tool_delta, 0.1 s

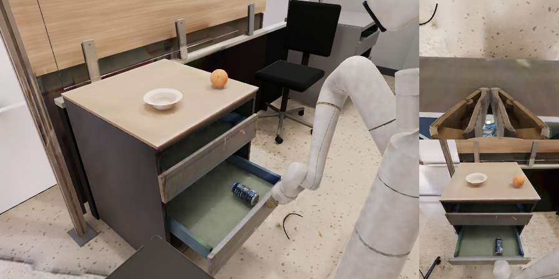R 268 941 892, -32 91 27, -64 0 -77, 0. Camera 1313, 0 56 83, 100 0 0

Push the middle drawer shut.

R472500513500498501500
